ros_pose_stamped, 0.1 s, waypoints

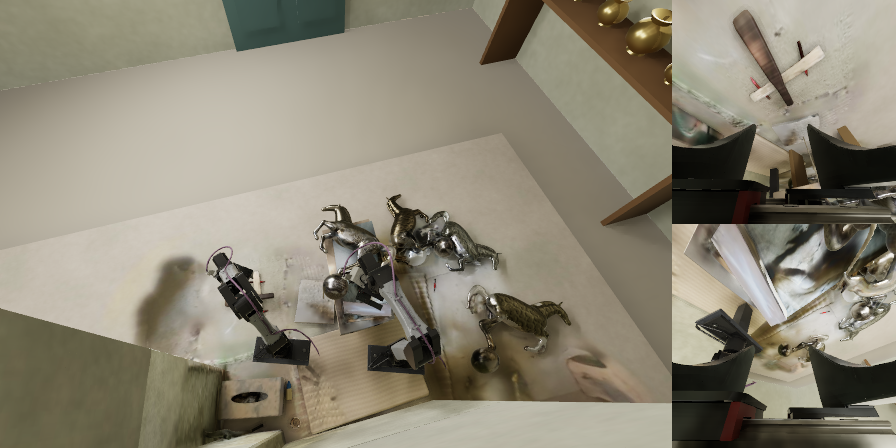R 202 -149 425, 10 -1 -99, 92 -38 10, 87. L 260 444 220, 12 11 -99, 95 -30 9, 83. Camera -163 3 1672, 47 3 -88, 7 -100 0
right_pose: {position: {x: 0.2017, y: -0.1495, z: 0.4248}, orientation: {x: 0.829, y: 0.556, z: 0.040, w: 0.034}}
right_gripper: {position: 0.0870}
left_pose: {position: {x: 0.2604, y: 0.4440, z: 0.2195}, orientation: {x: -0.801, y: -0.593, z: -0.082, w: 0.006}}
left_gripper: {position: 0.0825}

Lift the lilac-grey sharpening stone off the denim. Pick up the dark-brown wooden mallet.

right_pose: {position: {x: 0.1949, y: -0.1343, z: 0.4051}, orientation: {x: 0.786, y: 0.617, z: 0.029, w: 0.022}}
left_pose: {position: {x: 0.2524, y: 0.4591, z: 0.1789}, orientation: {x: -0.746, y: -0.662, z: -0.065, w: 0.028}}
